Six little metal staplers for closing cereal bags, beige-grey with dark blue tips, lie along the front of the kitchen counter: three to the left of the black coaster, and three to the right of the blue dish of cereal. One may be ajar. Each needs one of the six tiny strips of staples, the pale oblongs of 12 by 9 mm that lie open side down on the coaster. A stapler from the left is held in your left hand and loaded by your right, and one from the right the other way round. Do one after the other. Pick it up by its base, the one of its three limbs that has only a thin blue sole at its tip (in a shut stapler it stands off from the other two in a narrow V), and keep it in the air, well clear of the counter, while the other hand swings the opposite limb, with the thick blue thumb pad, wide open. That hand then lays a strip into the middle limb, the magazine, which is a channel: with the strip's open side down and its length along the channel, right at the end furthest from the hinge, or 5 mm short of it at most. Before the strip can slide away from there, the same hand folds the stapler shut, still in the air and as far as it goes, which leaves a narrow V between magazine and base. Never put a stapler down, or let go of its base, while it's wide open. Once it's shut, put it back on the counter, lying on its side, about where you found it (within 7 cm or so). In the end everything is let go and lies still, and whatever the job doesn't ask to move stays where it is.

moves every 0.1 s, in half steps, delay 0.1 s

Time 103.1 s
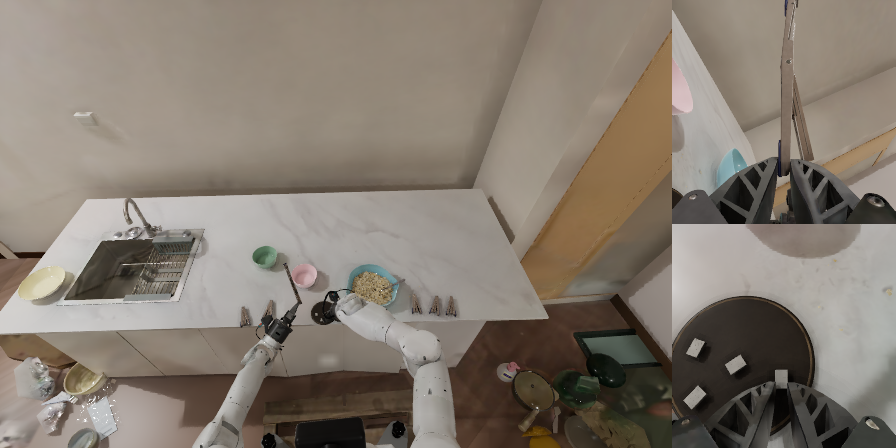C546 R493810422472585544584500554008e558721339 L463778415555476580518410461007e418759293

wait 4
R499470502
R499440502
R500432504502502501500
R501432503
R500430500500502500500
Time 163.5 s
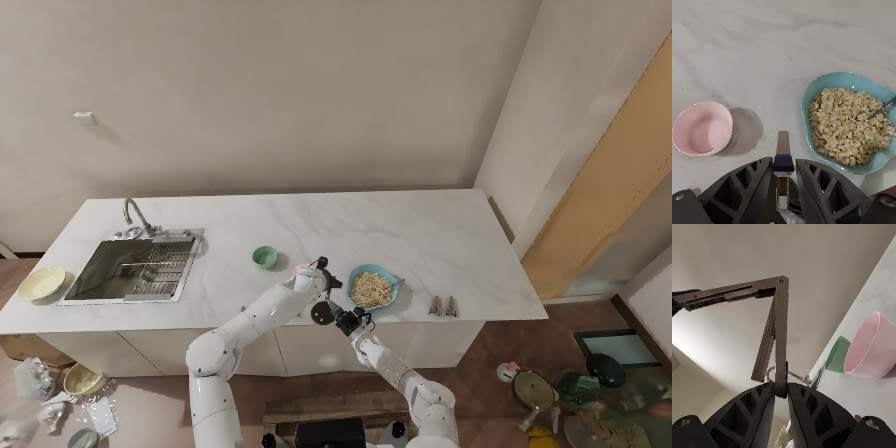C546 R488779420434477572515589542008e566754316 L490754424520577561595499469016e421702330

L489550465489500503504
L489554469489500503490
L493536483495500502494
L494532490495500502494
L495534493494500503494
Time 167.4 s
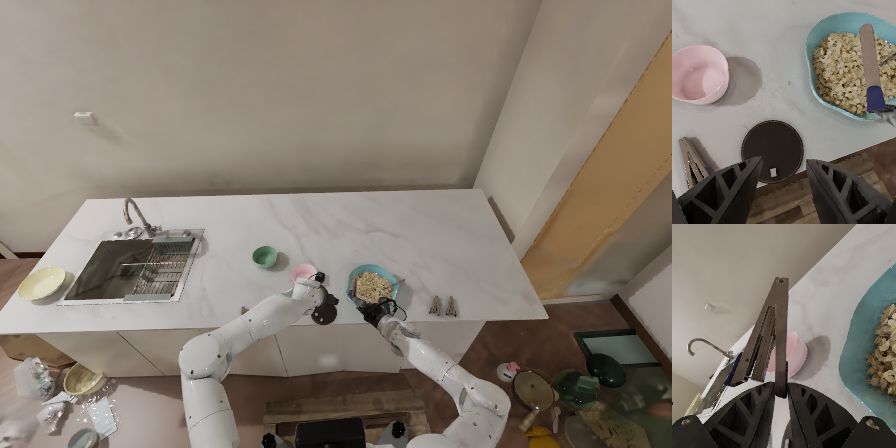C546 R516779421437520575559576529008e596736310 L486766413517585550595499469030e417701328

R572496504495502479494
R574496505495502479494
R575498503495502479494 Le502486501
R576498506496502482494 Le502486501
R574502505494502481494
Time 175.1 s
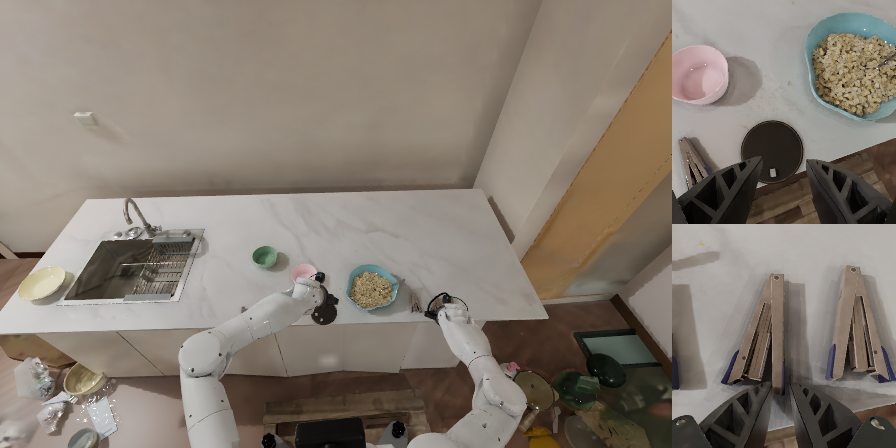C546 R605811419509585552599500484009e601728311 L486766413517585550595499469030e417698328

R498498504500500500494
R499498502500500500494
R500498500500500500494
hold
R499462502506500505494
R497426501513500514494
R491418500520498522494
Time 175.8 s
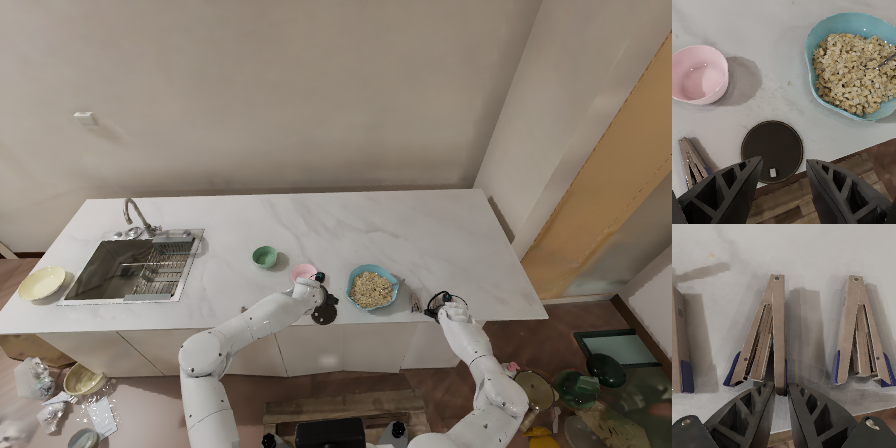C546 R603806420505584554599504484008e603726310 L486766413517585550595499469030e417698328

R481432497522498527494
R458444494519498528494
R440448493520498526494
R431462493518496525494
R435476491514496521494
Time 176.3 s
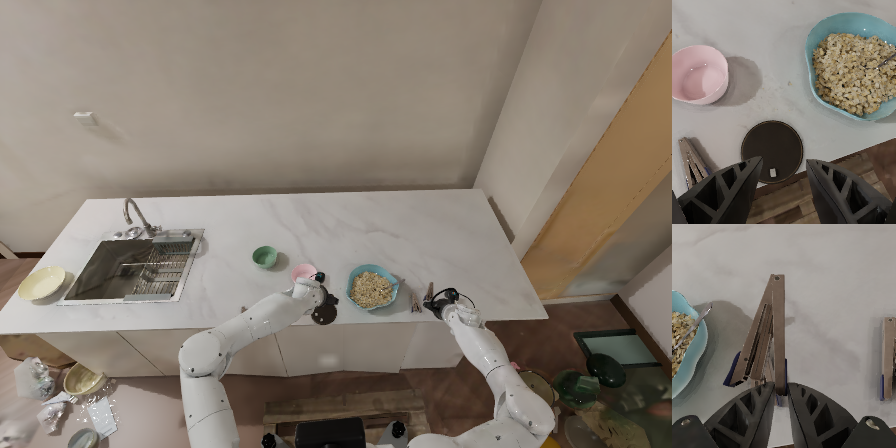C546 R592789421485570570594531489008e610721300 L486766413517585550595499469030e417698328

R443482493511496517494
R436482493511496517494
R432484496511496517494
R432486496510496516494e497518492
R432488496508496515494e494524495
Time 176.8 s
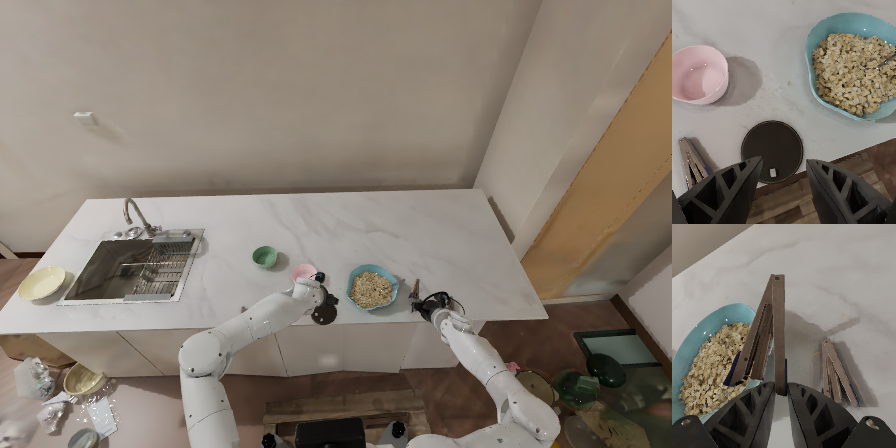C546 R576783420472558577588547497008e611721297 L486766413517585550595499469030e417698328

R425500492507496517494
R428502491508494515494
R426496495508494515494
R425494497508496515494
R425494497507496517494
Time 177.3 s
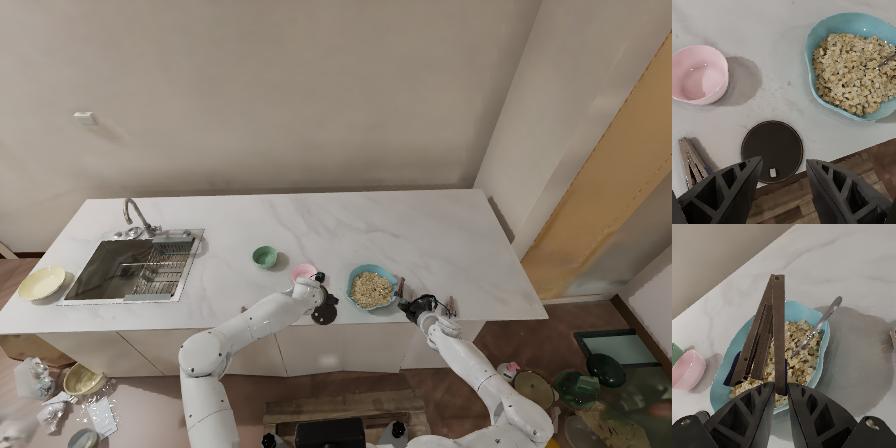C546 R559780420463547580581558504008e609727297 L486766413517585550595499469030e417698328

R425496497509494518494
R422498498509494518494
R425502497508496515494
R423502496508496515494
R421502495507494517494
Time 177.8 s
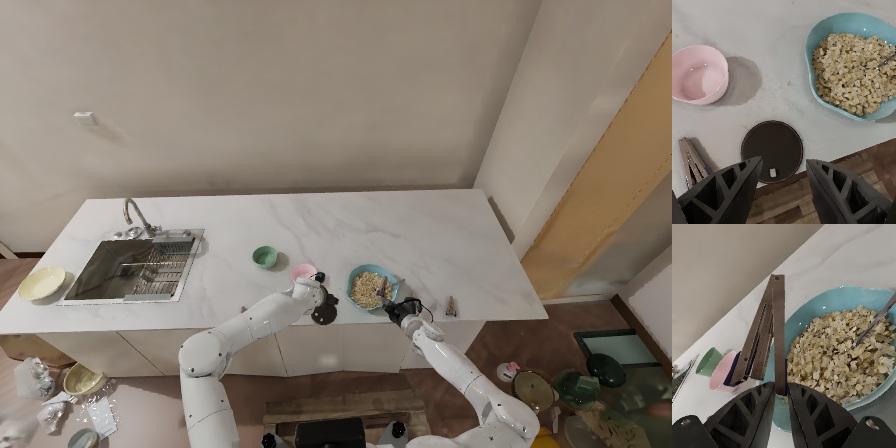C546 R541779420454534582572568511008e605733300 L486766413517585550595499469030e417698328

R425504497505494516494
R428506499505494516494e465546506
R424504499507494517494e461550506
R426510495506496519494
R426508495506496519494
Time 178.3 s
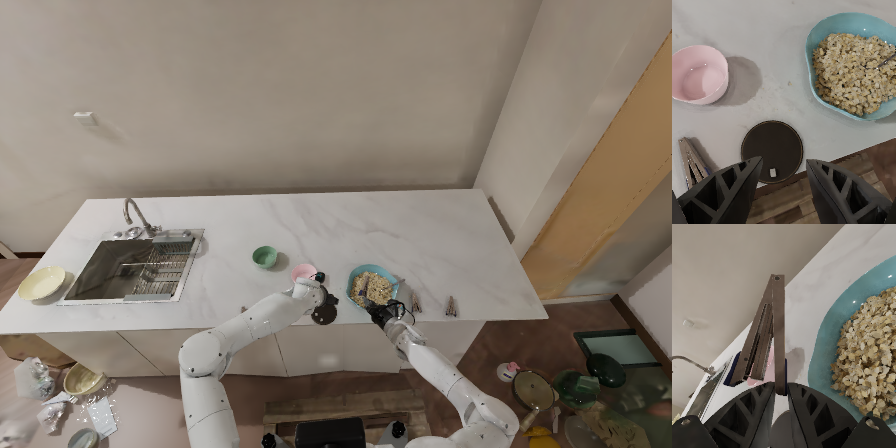C546 R523779420446522581561577520008e597743302 L486766413517585550595499469030e417698328

R425506497506494519494
R427506498506494519494
R427504498507494522494
R427504498507494522494
R433506499506494519494
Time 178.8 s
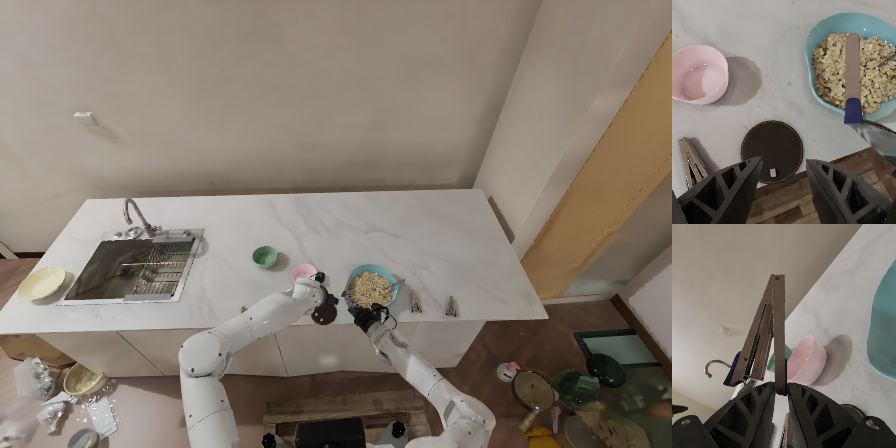C546 R505779419439506579545585528008e586751305 L486766413517585550595499469030e417698328

R457502500504496514494
R465500502504496514494e461522502
R467498503505496516494
R465506498503496515494
R470506498502498513494
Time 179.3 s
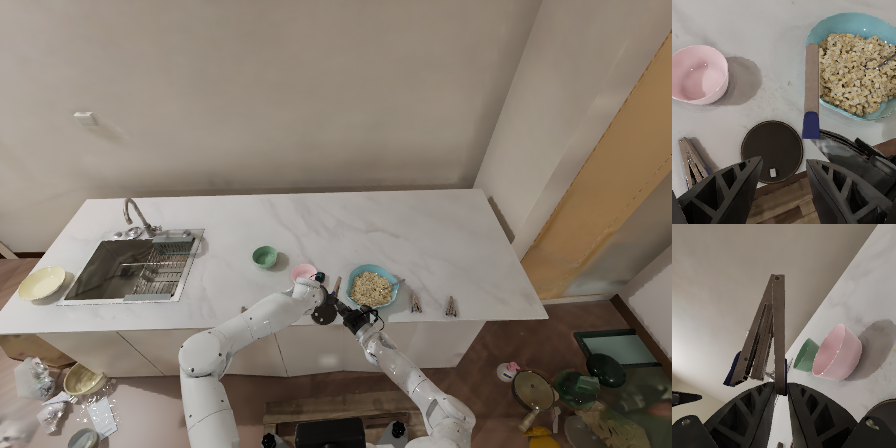C546 R494779419436494576532588534008e576757307 L486766413517585550595499469030e417698328

R478502500502498510494
R484498501501498507494
R487498502503498511494
R487498502505496516494
R485502503504496518494
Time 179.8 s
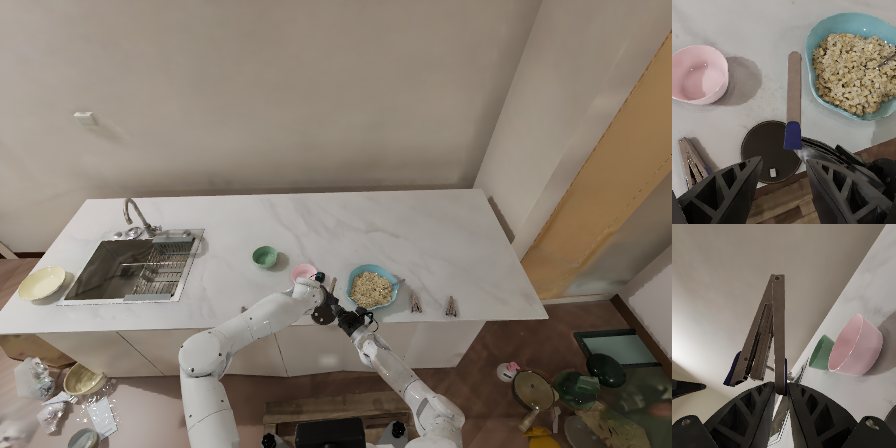C546 R489780419435485574523590538008e569759308 L486766413517585550595499469030e417698328

R484500505505496516494
R487498502503498511494
R495498504
R499496502
hold
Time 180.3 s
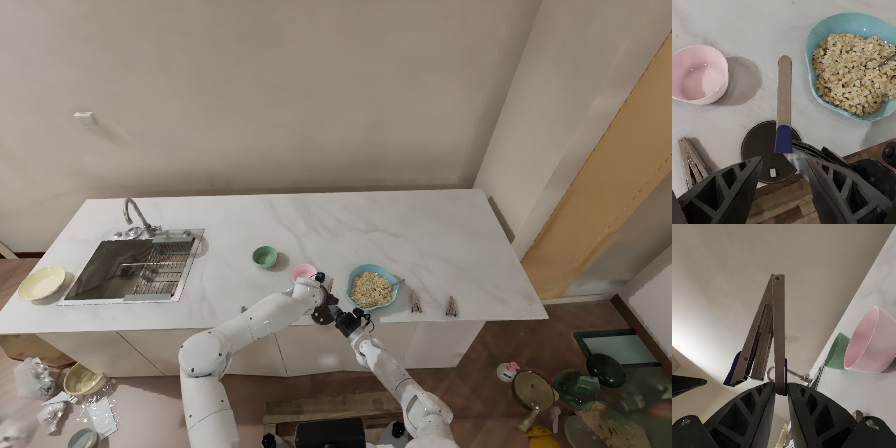C546 R487780419434477572513590541008e563759310 L486766413517585550595499469030e418698328

hold
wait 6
L501522507
L503544515502500501500
L502546513
L503532508
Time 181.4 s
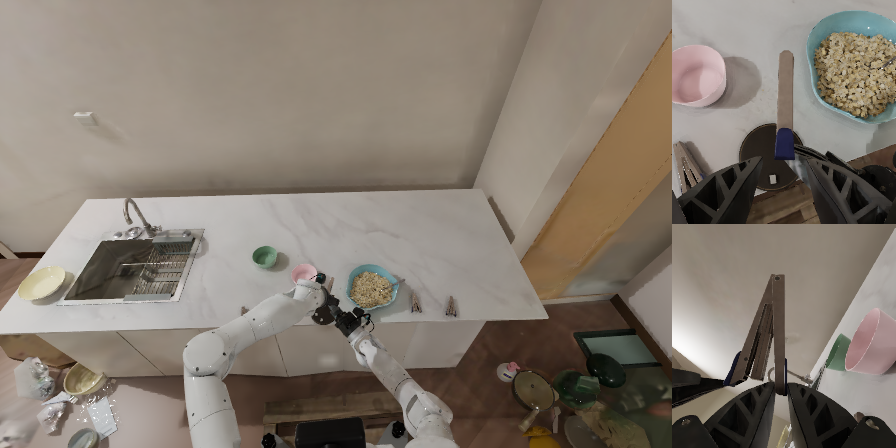C546 R487780419435477572513590541008e563759310 L487771415517585551595499469030e419700329

L501514507
L499506502
L499502502500500500479
L499504502500500500479
L499502502500500500489
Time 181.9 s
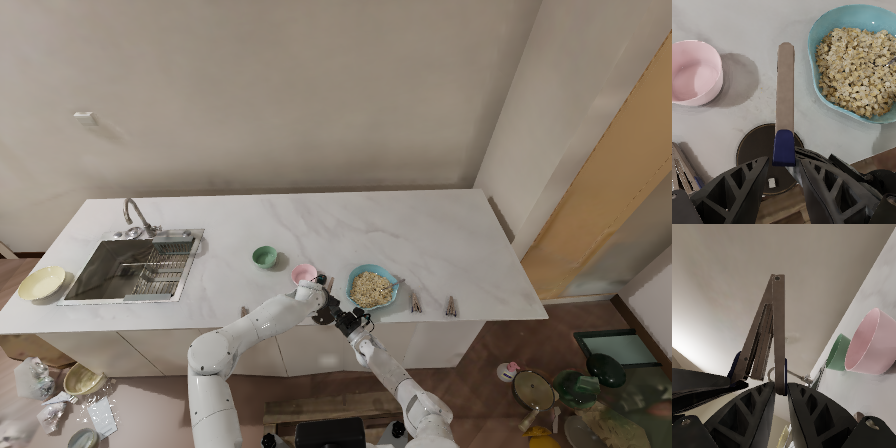C546 R487780419435477572513590541008e563759310 L487774416517585550595499469016e421702330

hold
L498498499
hold
L499486497503500499500
L498474499505500498500
L500454504508500497500
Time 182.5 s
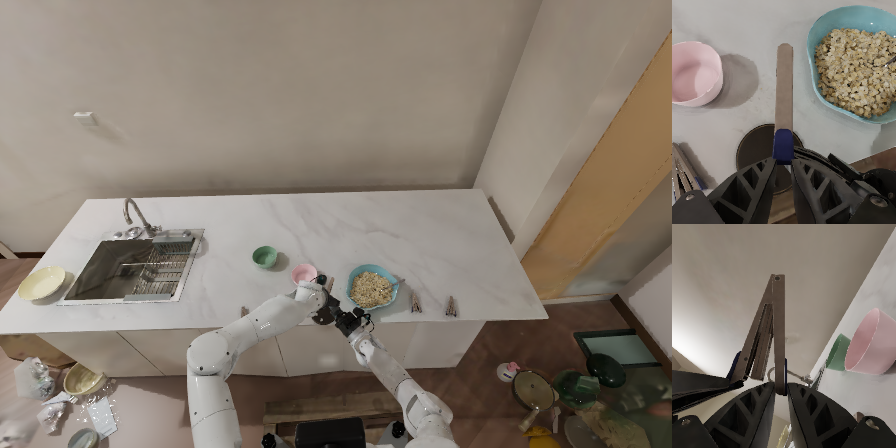C546 R487780419435477572513590541008e563759310 L487772415517584551595499469009e420701329

L500440509511500497500
L504434518514498496500e489494494
L507438526511498497500e498498499
L513448532509500496500
L512452542511500497500
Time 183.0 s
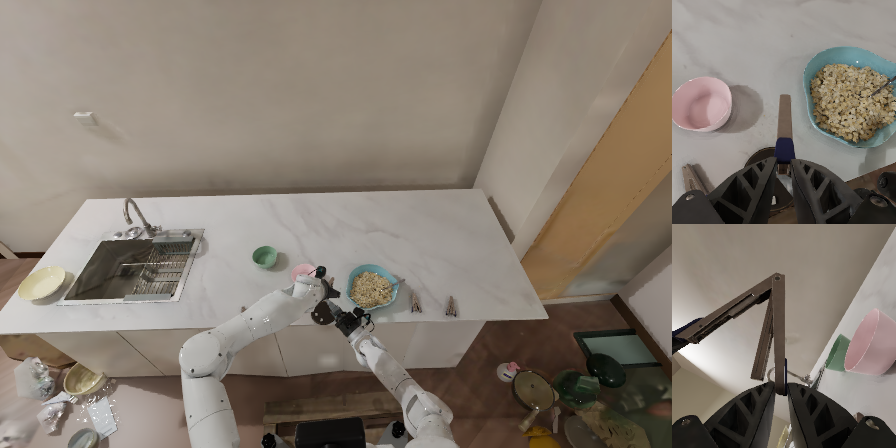C546 R487780420435477572513590541008e563759310 L488759419519579558595500469009e418699329

L514458546511500497500
L514464550511500497500
L516474556511500497500
L517482558511498497500
L517494558511498497500
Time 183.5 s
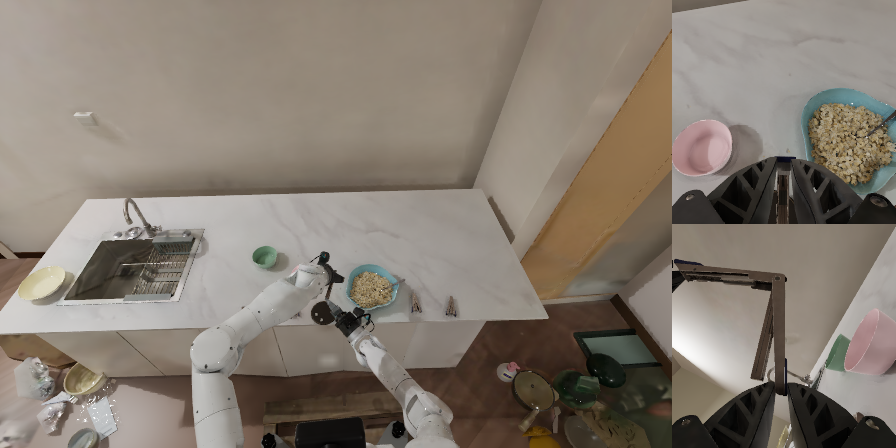C546 R487780420435477572513590541008e563759310 L493750432522572566595500469009e426698331

L517504558511500497500
L512516558509498496500
L511524556509498496500e553532510
L512534551510498498500e553538507
L511540544509498496500
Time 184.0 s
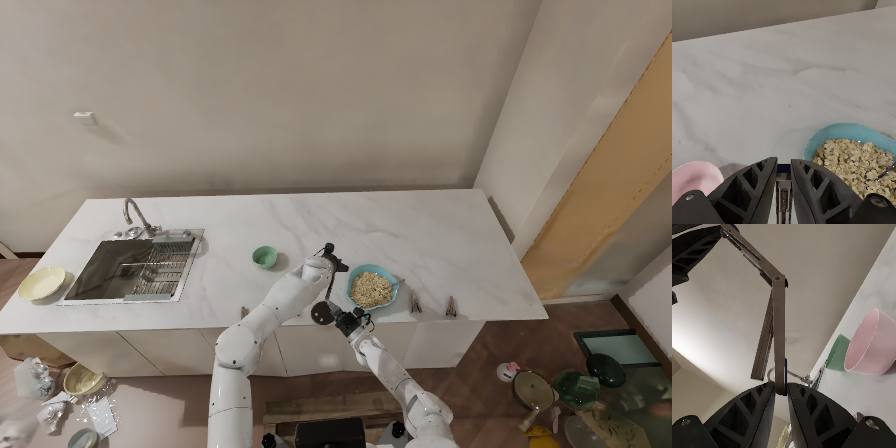C546 R487780420435477572513590541008e563759310 L498752447524564573595500468009e438702334

L507528526
L499526520503498499500
L503526520505500498500
L501524512
L496518507
